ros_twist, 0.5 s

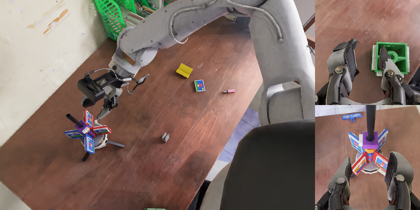R 492 -151 287, 33 81 -48, 93 -38 0, 55. L 237 120 123, 34 -75 -56, -92 -38 -5, 31. Camera 229 -14 903, 12 -34 -93, -94 -34 0

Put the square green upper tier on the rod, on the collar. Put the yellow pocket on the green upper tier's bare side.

right_twist: {linear: {x: 0.000, y: 0.000, z: 0.000}, angular: {x: 0.00, y: 0.00, z: 0.00}}
right_gripper: {position: 0.056}
left_twist: {linear: {x: -0.081, y: 0.039, z: -0.059}, angular: {x: 0.24, y: 0.15, z: -0.08}}
left_gripper: {position: 0.032}
